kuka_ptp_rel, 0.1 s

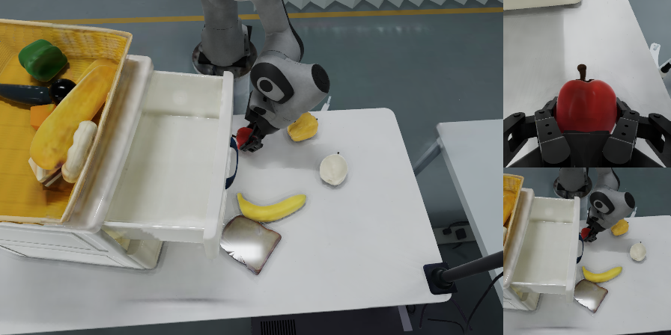R joints -6 23 35 -140 -55 127 124, 369 124 34, 0 -53 -85, -100 5 -4, 58. Camera 909 195 865, -47 -5 -88, -11 99 1

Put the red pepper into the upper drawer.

PTP_REL {A1 -0.51, A2 -3.43, A3 2.17, A4 0.94, A5 5.10, A6 -2.06, A7 -3.95}
GRIP(18.4)
